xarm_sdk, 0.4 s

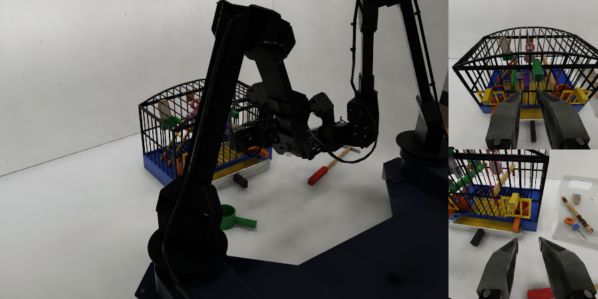R 270 -162 93, 88 18 -43, 21 -98 0, 33. L 309 -9 159, 95 4 -31, 4 -100 0, 22. Camera -485 553 668, 72 -48 -50, -56 -83 0
right.set_servo_cartesian([270.4, -161.9, 93.3, 179.9, -64.3, 11.9])
right.set_gripper_position(405)
left.set_servo_cartesian([308.6, -8.6, 159.2, -179.3, -72.2, 1.4])
left.set_gripper_position(267)

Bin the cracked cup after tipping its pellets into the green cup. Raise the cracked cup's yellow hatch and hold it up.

right.set_servo_cartesian([270.4, -161.7, 93.5, 179.9, -64.3, 12.0])
right.set_gripper_position(413)
left.set_servo_cartesian([293.8, -7.9, 160.5, -181.3, -72.4, 3.5])
left.set_gripper_position(257)
